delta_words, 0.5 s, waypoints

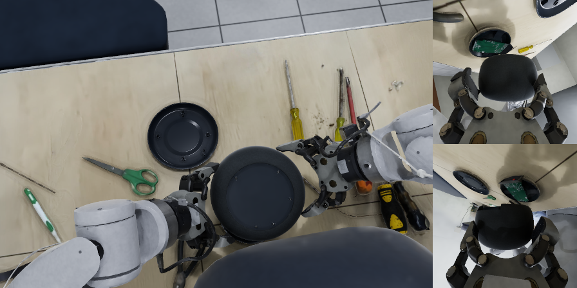R 131 734 177, -70 72 -4, 40 34 -85, 117. L 8 736 140, 60 72 35, -14 -34 93, 117. Camera 856, 0 95 32, 100 0 0

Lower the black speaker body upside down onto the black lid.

R left 10 up 3 near 16 tipnear 10 ccw 1 tipright 1 close 4 L right 6 up 3 near 15 tipnear 9 tipright 5 close 4
